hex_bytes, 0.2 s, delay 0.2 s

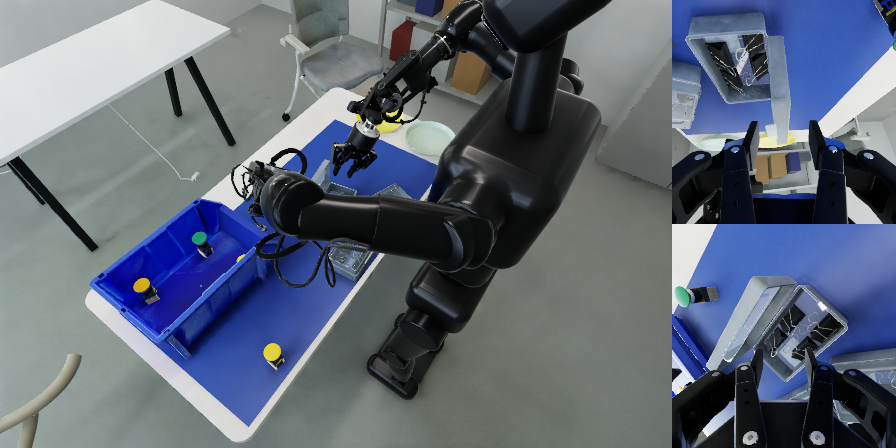R 20 808 790, -41 91 -11, 88 42 21, 46. L -92 782 704, 19 76 62, -90 -11 41, 46. Camera 957, 0 80 60, 100 0 0

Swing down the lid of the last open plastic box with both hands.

8D670E7AF803737ADF797800800800800800800798
